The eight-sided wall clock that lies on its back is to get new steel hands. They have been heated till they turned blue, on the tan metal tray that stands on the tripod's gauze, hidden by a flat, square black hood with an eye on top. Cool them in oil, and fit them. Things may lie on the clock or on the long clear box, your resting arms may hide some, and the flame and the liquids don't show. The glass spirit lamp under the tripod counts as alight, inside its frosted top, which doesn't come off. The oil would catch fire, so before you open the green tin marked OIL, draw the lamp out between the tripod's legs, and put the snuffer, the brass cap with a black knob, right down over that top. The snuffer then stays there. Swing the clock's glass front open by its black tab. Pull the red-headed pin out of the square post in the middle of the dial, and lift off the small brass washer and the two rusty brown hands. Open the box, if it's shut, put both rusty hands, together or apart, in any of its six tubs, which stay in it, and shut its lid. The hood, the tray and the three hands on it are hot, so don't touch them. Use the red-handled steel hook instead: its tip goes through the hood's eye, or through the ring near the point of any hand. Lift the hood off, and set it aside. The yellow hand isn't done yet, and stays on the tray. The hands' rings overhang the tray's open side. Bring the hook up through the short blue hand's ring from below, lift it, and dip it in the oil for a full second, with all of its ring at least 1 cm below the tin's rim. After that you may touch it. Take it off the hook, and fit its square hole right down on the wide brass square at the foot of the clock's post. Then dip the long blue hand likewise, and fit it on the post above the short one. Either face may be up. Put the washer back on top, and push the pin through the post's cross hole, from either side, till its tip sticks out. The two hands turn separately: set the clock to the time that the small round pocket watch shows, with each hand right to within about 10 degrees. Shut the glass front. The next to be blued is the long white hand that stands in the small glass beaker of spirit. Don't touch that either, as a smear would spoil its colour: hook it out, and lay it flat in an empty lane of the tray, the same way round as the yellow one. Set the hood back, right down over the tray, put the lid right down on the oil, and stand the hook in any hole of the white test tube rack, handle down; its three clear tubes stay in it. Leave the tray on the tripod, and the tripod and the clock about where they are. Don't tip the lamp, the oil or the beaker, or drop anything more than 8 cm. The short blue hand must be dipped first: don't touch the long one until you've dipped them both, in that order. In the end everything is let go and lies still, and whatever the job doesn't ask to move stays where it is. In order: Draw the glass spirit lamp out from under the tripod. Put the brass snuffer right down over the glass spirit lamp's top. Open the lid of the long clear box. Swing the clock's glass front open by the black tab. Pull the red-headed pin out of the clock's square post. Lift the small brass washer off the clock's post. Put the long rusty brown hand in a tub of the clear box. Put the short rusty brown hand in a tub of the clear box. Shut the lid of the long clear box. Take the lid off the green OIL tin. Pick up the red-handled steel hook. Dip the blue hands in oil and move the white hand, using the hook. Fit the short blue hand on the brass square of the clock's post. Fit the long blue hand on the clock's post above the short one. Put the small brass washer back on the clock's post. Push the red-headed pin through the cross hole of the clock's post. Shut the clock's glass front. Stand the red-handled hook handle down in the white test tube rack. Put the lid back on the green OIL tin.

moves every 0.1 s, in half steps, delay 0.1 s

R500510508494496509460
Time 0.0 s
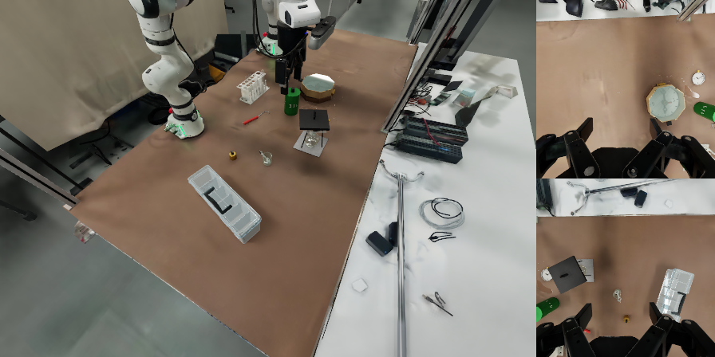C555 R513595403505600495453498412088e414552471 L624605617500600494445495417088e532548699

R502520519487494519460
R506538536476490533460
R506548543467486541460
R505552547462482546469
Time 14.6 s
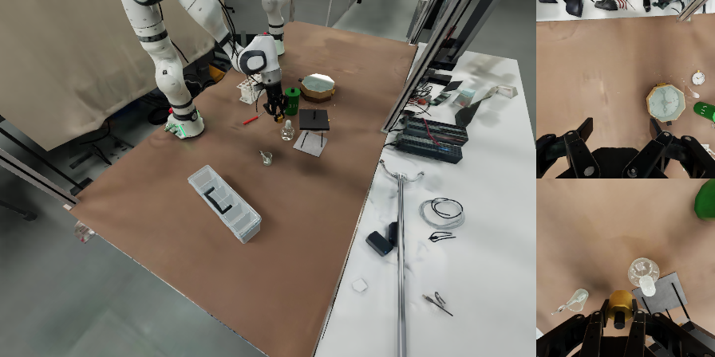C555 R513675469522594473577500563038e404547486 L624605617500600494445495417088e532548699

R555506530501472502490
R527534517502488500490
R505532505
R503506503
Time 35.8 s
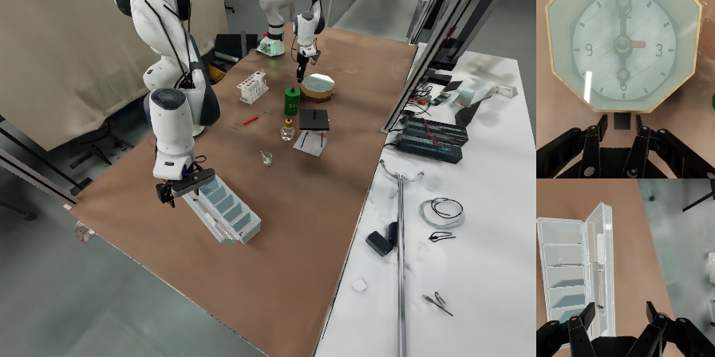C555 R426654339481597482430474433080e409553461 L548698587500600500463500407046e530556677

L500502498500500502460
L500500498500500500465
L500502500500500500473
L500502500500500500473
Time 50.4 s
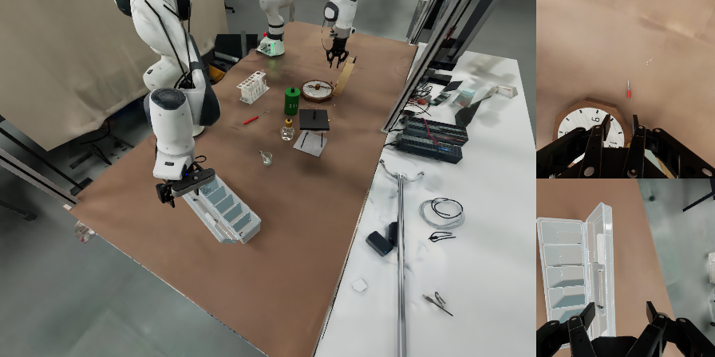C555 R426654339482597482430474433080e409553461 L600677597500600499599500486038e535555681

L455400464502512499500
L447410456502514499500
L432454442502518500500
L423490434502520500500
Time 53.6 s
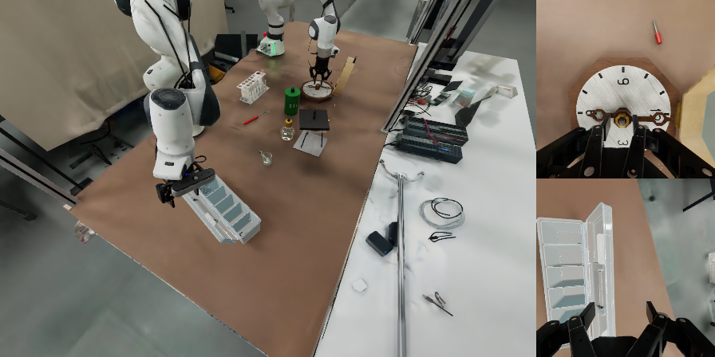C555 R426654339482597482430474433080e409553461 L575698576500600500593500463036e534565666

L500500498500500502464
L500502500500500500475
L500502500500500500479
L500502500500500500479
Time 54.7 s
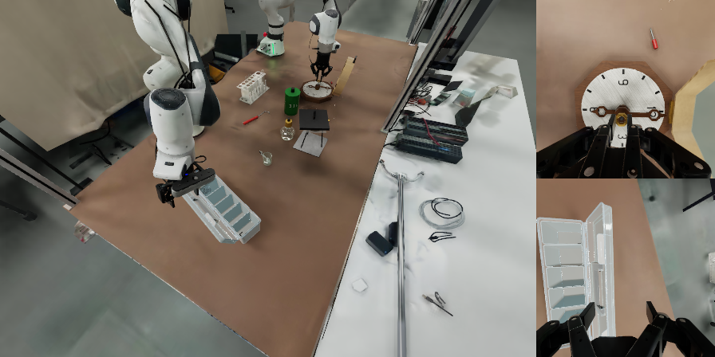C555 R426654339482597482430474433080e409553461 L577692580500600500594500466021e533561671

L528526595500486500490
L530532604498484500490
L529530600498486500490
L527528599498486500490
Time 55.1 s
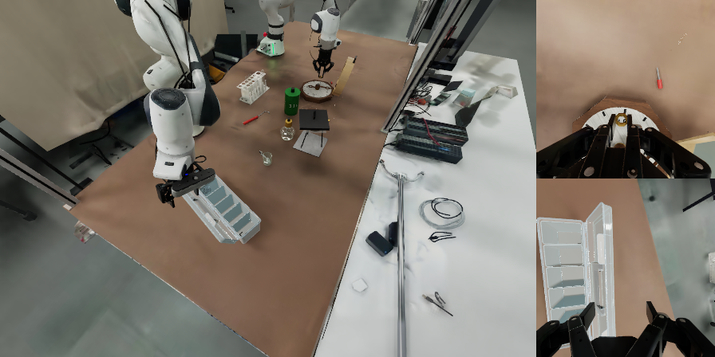C555 R426654339482597482430474433080e409553461 L584698601500600500597500477021e534557677

L528528597500486502490
L518544560498492501490
L507560522
L498556493
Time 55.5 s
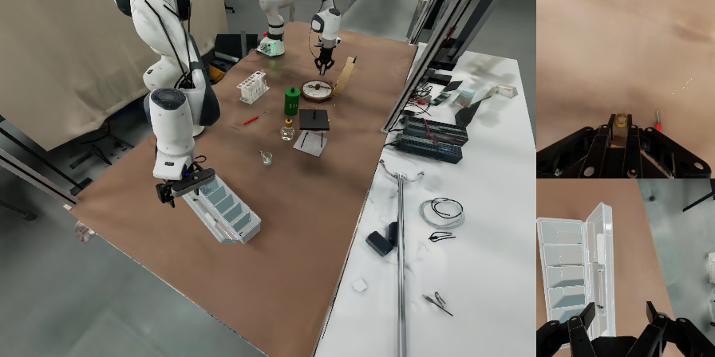C555 R426654339482597482430474433080e409553461 L588706615500600500599500483021e536556680

L497542495
L502516499
L500512500
L500510498
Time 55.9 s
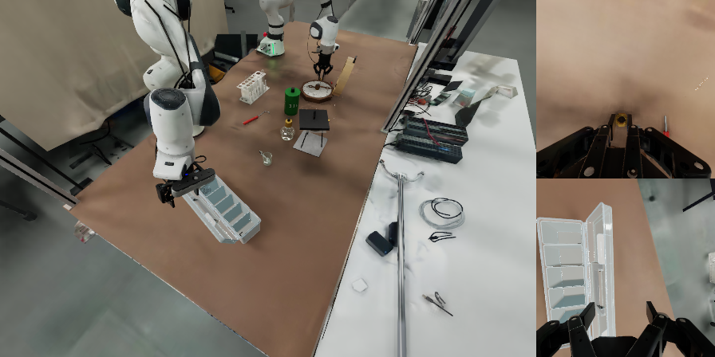C555 R426654339482597482430474433080e409553461 L587712614500600500599500483021e538560676

L500504498
L500502498500498500517
L500502498500498500517
L500502498500500500517
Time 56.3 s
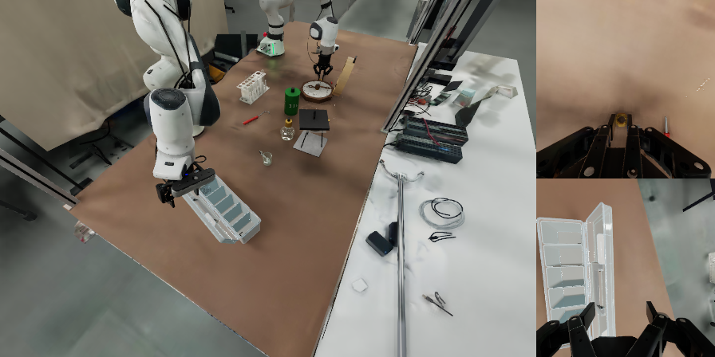C555 R426654339482597482430474433080e409553461 L587712614500600500599500484028e539560676

L500502498500500500510
hold
hold
hold
R515494522500498500466 L500474500
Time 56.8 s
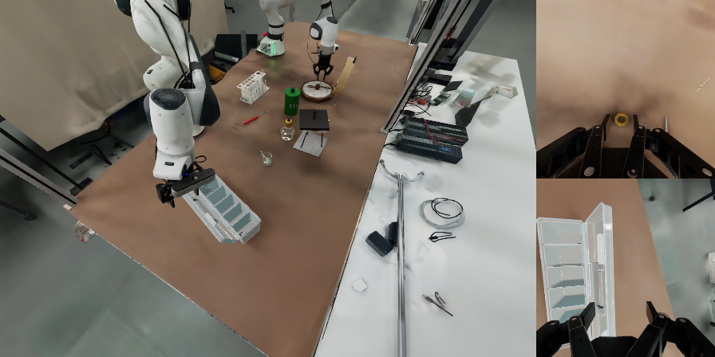C555 R426654339482597482430474433080e407553462 L587712614500600500599500484038e538559677

R530488546499496498466 L500446500
R548478582497496495470 L498430508502516500500
R551474595498496493479 L496440516502532500500
R556474600498494493489 L499462522502546500500
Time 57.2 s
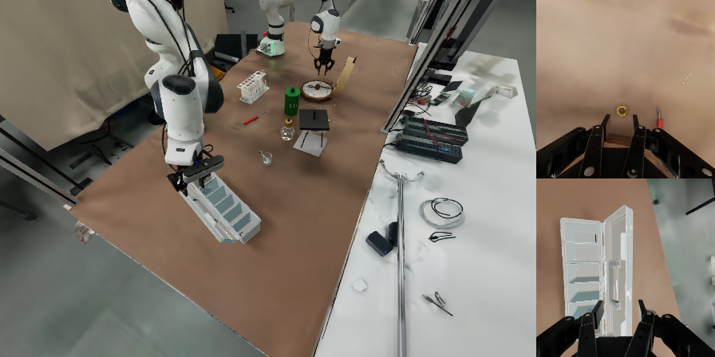C555 R435650352485597480432476431047e398549468 L588701615501600500596500473038e535555682

R556476598497494495500 L498470524500554500500
R556480598497496495500 L498470526500558498500
R555484598497496495500 L496468526500560498500
R555486596497496495500 L496468526502560500500
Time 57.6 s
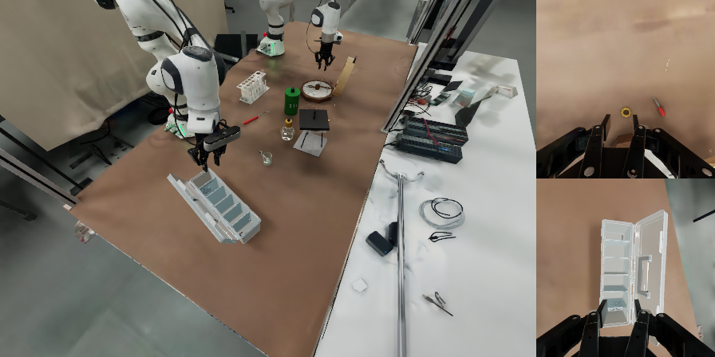C555 R448646373491597479434478429046e382546475 L587695619502600500575499434038e532551689

R557488596497496495500 L498468524502560500500
R556490598498494493500 L500470527502560500500
R556490598498494493500 L498470526502560500500
R556492598498496493500 L498468526502560500500
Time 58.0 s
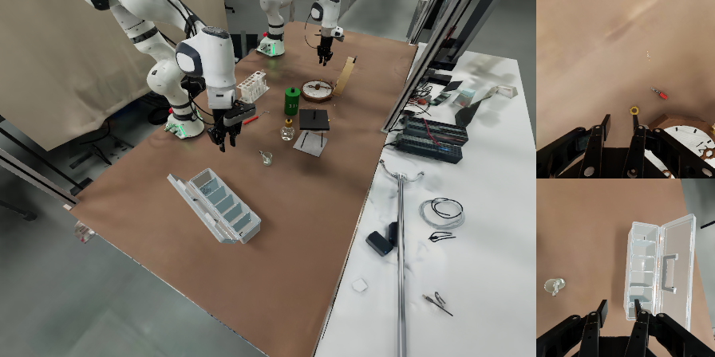C555 R461644393497597477436480426046e373546480 L587688624502600501538500408038e528548695

R557494596497496495500 L498468524502560500500
R557500596497496495500 L496470526502560500500
R557500596498496493500 L498470526502560500500
R559500597498494491500 L498468526501562502500
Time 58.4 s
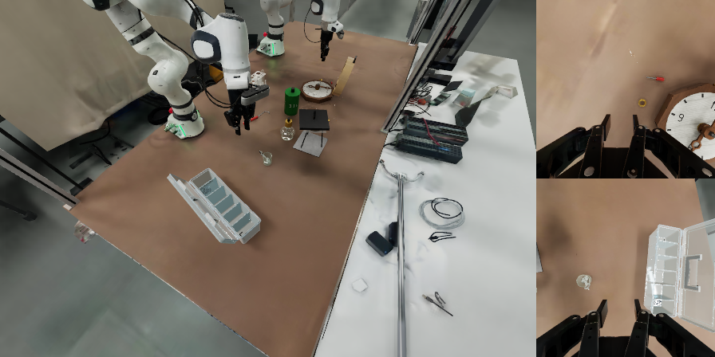C555 R474643414501597475438481424046e370546482 L587682628503600501493501400038e524546701

R559502597498494493500 L497468528501562502500
R558504599499496494500 L498468526501560502500
R561506597499496494500 L496470526501560502500
R561508595499496494500 L496470524501560502500
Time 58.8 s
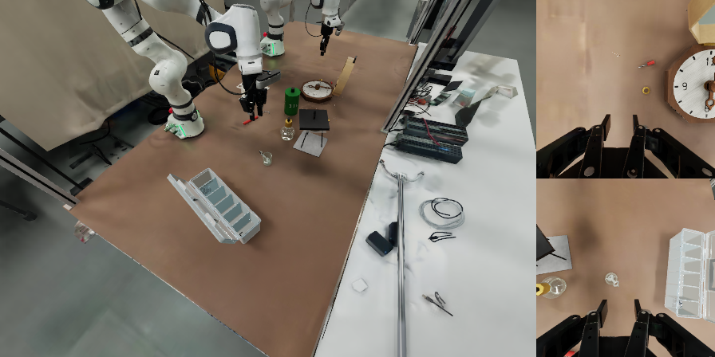C555 R487644435507596475441484421046e371546484 L587675633502600502448503414038e519544707

R561510595498496493500 L498470524500560502500
R561510597498496493500 L496470526500560502500
R559510595500496492500 L496468526500560502500
R561510595499494494500 L494468525501560504500
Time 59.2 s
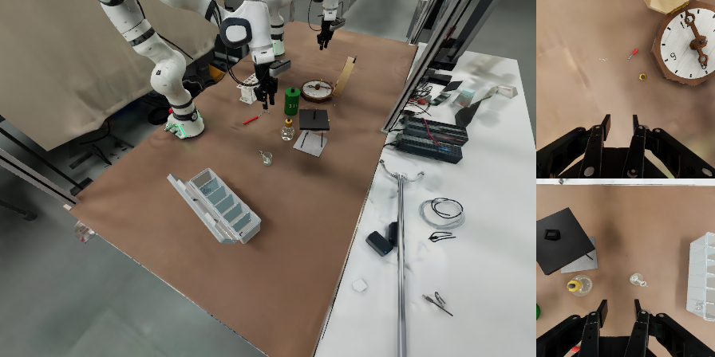C555 R499647455513596474443486419046e378545485 L587669638502600501416502446038e515544713

R562512593499494494500 L496470526501560504500
R561512595499496494500 L496470524499558504500
R562512593500496492500 L497470522498558501500
R561514595498496493500 L495474521500550502500
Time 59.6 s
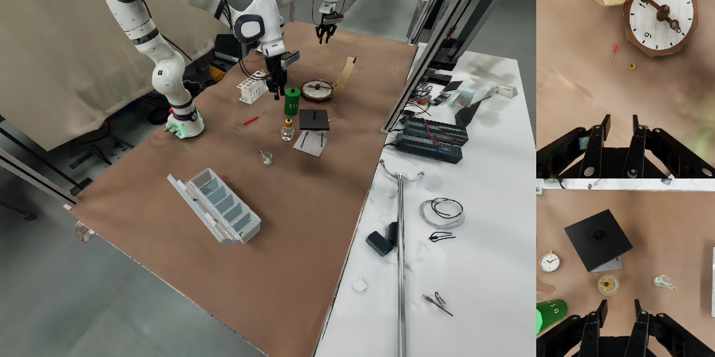C555 R512649476519595475446489417046e388545488 L587663642501600500401501488038e512543719

R561516595498496493500 L497480520500542502500
R564518594498496493500 L499486512500532502500
R563516589500494492500 L500488510500522502500
R562518591499494494500 L497494505500510500500
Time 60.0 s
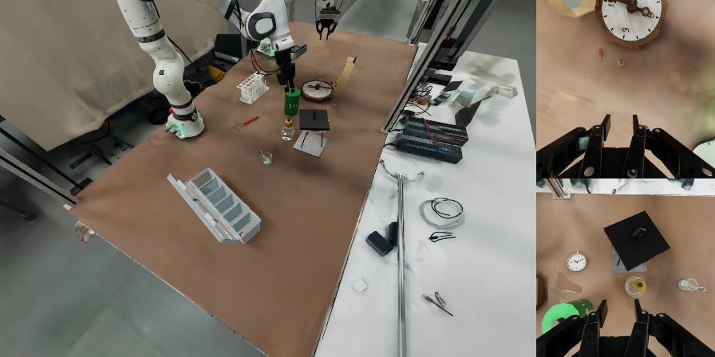C555 R525653496525594475449491414046e400546491 L587659645500600500401500513038e510544723

R562520593499496494500 L498496501
R564522594498496493500 L498500501
R562522591498496491500
R562526591498496491500
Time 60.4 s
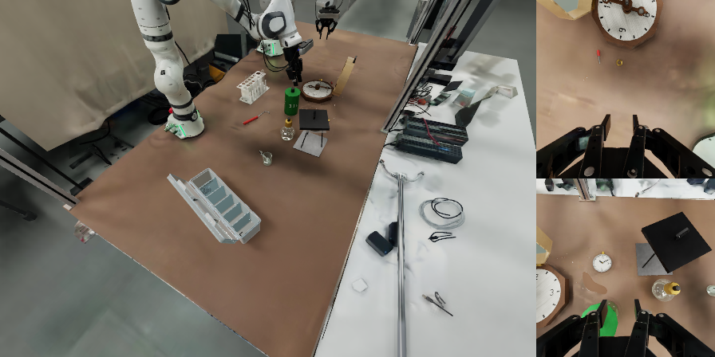C555 R537659516530592476452493413046e414551496 L587659645500600500401500514038e510544724

R562528591499496494500
R564530594499496494500
R563528589499496494500
R561530589498496491500
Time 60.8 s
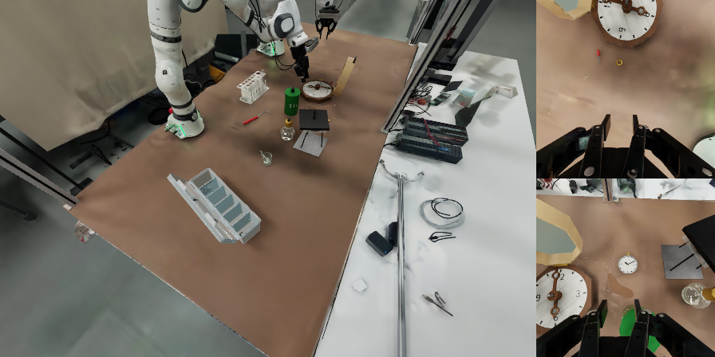C555 R550665536535591478455496411046e428559503 L587659645500600500401500514038e509544724

R560532591498494493500e565554530
R561536589499496494500e564562532
R563536587499496494500
R561540587500496492500
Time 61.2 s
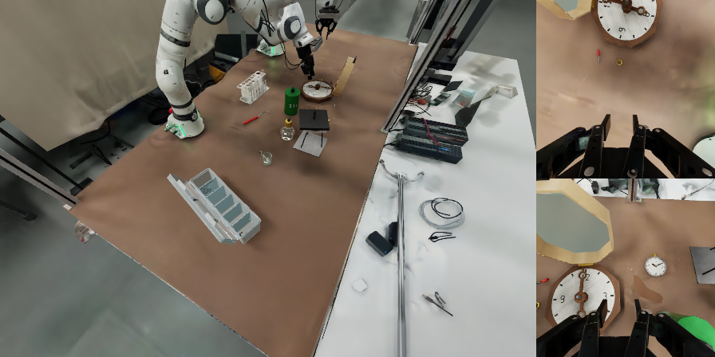C555 R562674555540589480459498409046e440572511 L587659645500600500401500514038e509544724

R558540590500496492500
R558542582499496494500
R556542573499498494500
R536544546
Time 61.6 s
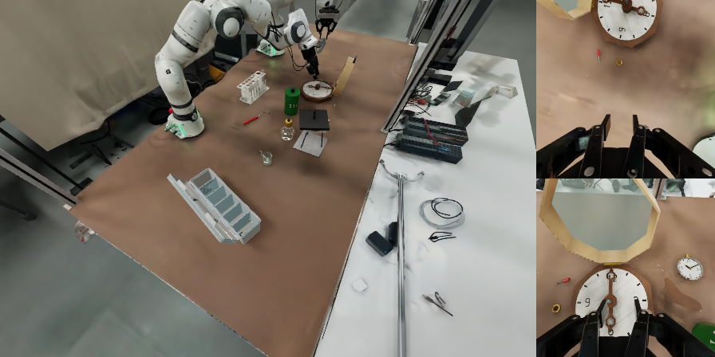C555 R573684573545587482462500408046e449587519 L587659645500600500401500514038e509544724

R518542519
R506518499
R504498501
R501490502
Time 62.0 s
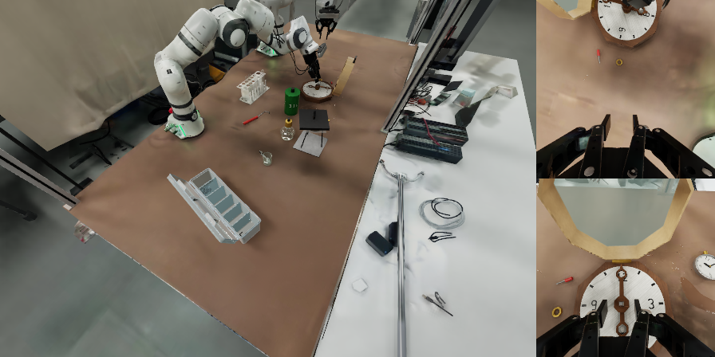C555 R575690576546587481462500408046e452595523 L587659645500600500401500514038e509544724

R500494500
hold
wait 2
R503518497498498500500
R507538496
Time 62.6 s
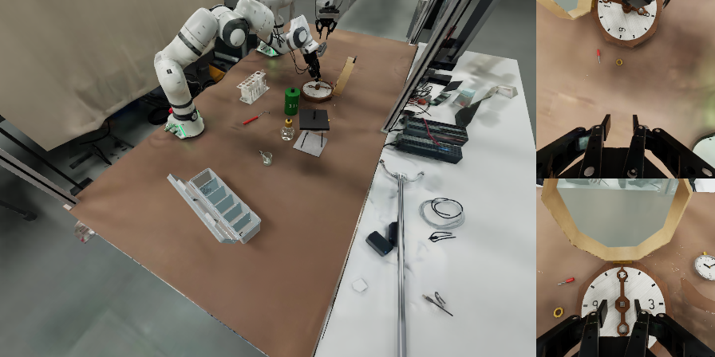C555 R575690575546587481462499407046e452596523 L587659645500600500401500514038e509544724

R507548498
R508540500
R501522502
R501516502
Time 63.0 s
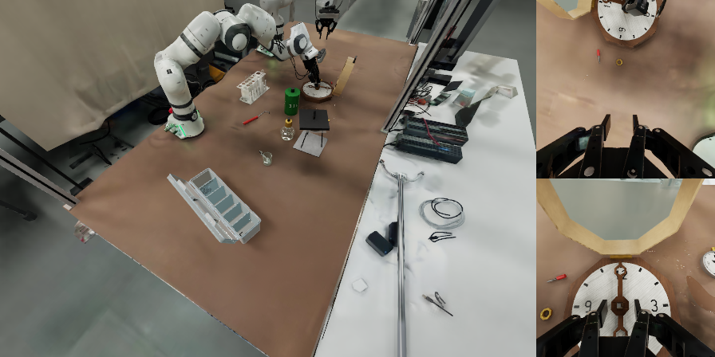C555 R575699575545587481463499407046e454600523 L587659645500600500401500514038e509544724

R504506501
R504502501
hold
hold
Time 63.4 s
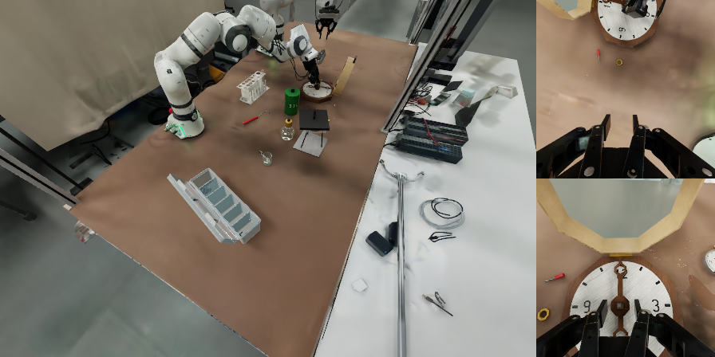C555 R576699575546587481463499407046e454601523 L587659645500600500401500514038e509544724

R500500500500500498460
R500500500500500498460
R500500500500500500460
R500498500500500500468
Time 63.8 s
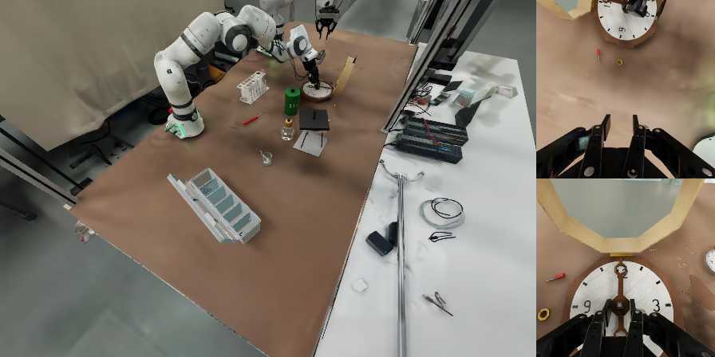C555 R576700575546587481463499407030e454600524 L587659645500600500401500514038e509544724

R500498500500500500471
R500500500500500500471
R500500500500500500471
R500476500
R500452500
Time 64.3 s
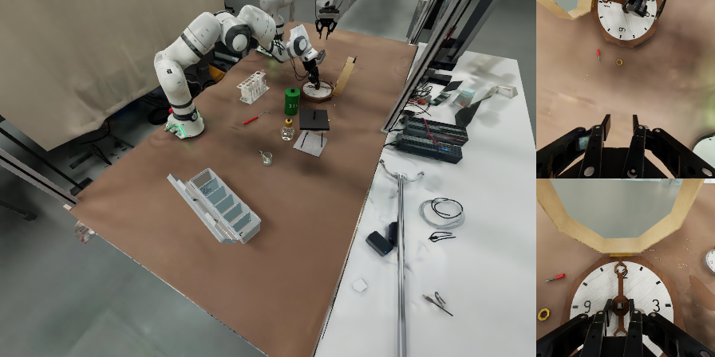C555 R576699575546586481463500407030e453598523 L587659645500600500401500514038e509544724

R489428485501498502490
R480424472503494505490
R457436440503490511490
R440444424504486515490
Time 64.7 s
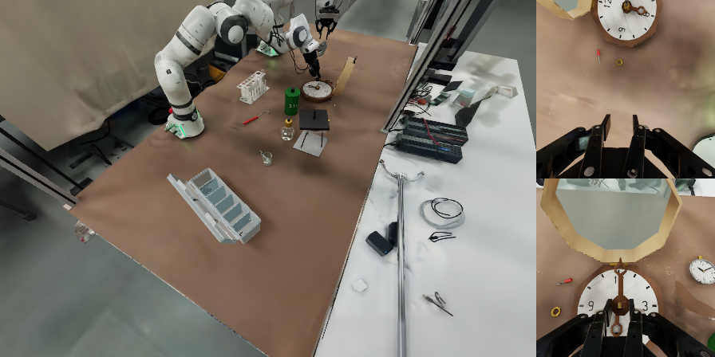C555 R572684569544588483466499406030e449586517 L587659645500600500401500514038e509544724

R430448413506486516490
R432446414507486514490
R432452416506484516490
R431454418506484518490
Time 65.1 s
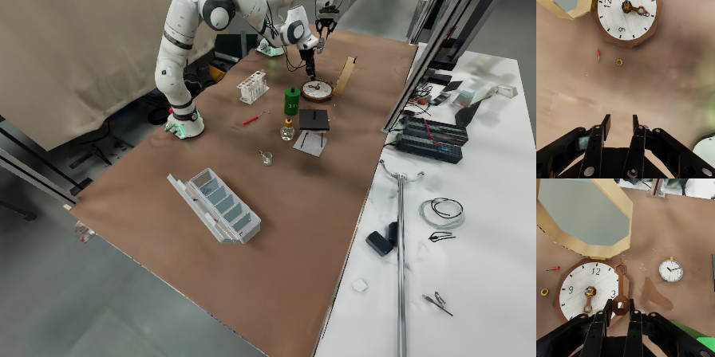C555 R559673551536593490476499403030e439568503 L587659645500600500401500514038e509544724

R432456416506484516490
R430458413504484515490
R429460413504484517490
R430460413504486517490
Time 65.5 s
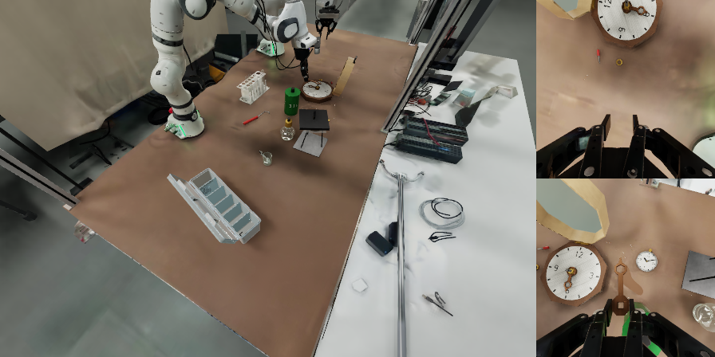C555 R545664532525597495487499401030e426556494 L587659645500600500401500514038e509544724

R430464413504486517490
R429468411503484515490
R431470411502484517490
R431470411502484517490
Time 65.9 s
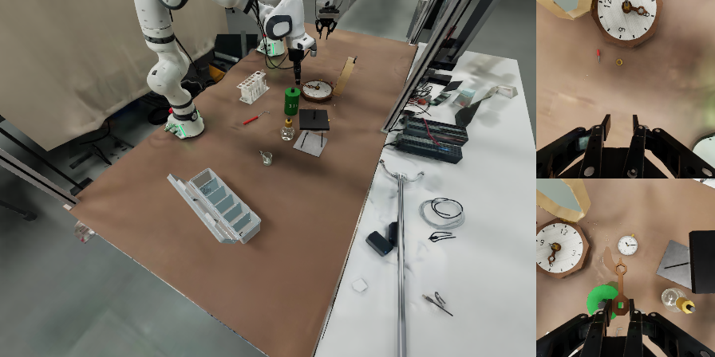C555 R531657512514599498498499400030e412550491 L587659645500600500401500514038e509544724

R431474409502484517490
R432476407500484516490
R430478407500484516490
R431478411500484516490
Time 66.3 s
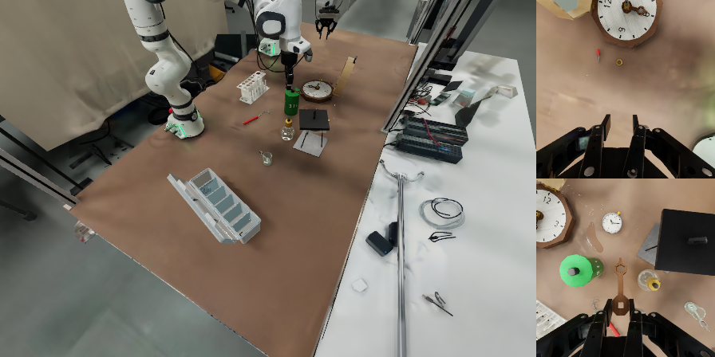C555 R517651492501600499510499401030e402547491 L587659645500600500401500514038e509544724

R432480407500484516490
R432482407498484516490
R432484405496484516490
R430486405496484516490
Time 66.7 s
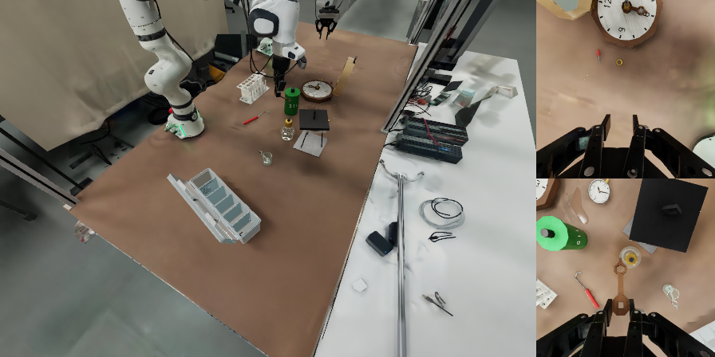C555 R502648472489599497522499402030e396545490 L587659645500600500401500514038e509544724

R432486407496484516490
R432486405496484516490
R432488405496484516490
R430490405494484515490
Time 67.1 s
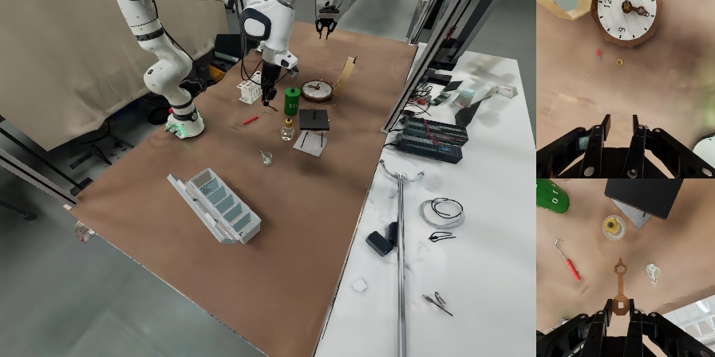C555 R488645451478597492533500406030e392545489 L587659645500600500401500514038e509544724

R431494403494484515490
R430496405494484515490
R433500403494484515490
R433500403492484515490
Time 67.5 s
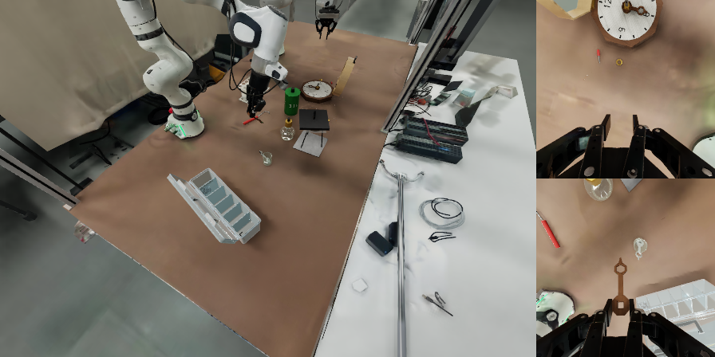C555 R473644431468593484544500410030e390545488 L587659645500600500401500514038e509544724

R432506405490484514490
R432508405490484514490
R432514405493484513490
R435514404493484513490
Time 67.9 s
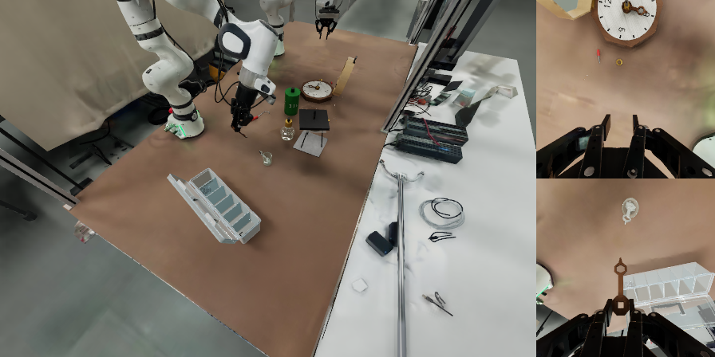C555 R458646411460588474554500416030e389545486 L587659645500600500401500514038e509544724

R435520402491484512490
R437524404489484512490
R437530404489484512490
R437530402489484512490
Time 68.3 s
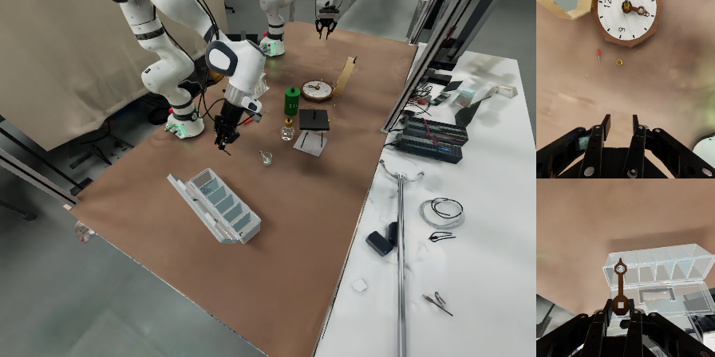C555 R444650390455582463563499422030e390545483 L587659645500600500401500514038e509544724

R448550417491486510490
R457566432494488509490
R478566464497492505490
R494554484
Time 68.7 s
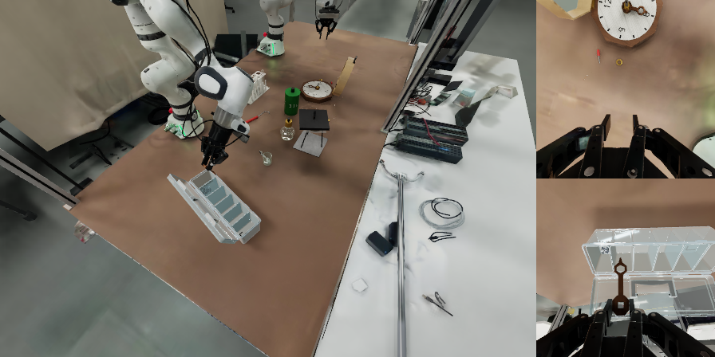C555 R434663376453577456569501428030e394546478 L587659645500600500401500514038e509544724

R504524501
R500506500
R500496498
hold
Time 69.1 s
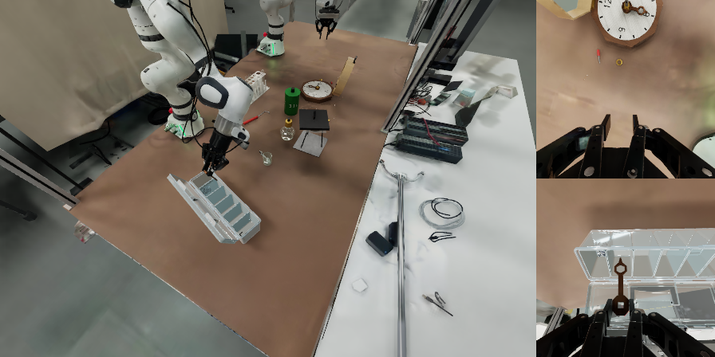C555 R435665376454577455569500428030e396547475 L587659645500600500401500514038e509544724

hold
hold
R500520502
R501538506500502500490
R501562506
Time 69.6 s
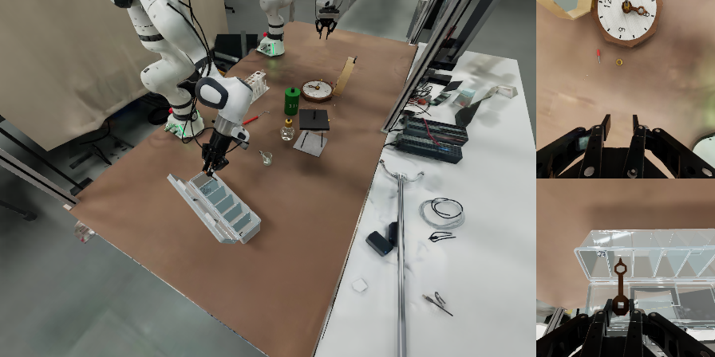C555 R434669377453577456569500428030e398547474 L587659645500600500401500514038e509544724

R503566503498504500490
R502566500
R502560499
R503546497
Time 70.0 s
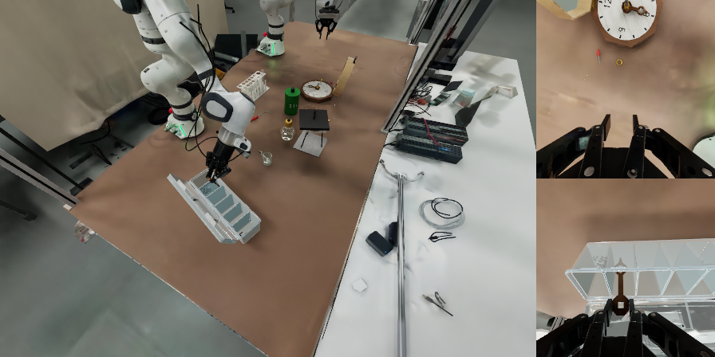C555 R435683378453576456568500427030e405550469 L587659645500600500401500514038e509544724

R500536498
R500518498
R500506498
R502498499500500498514
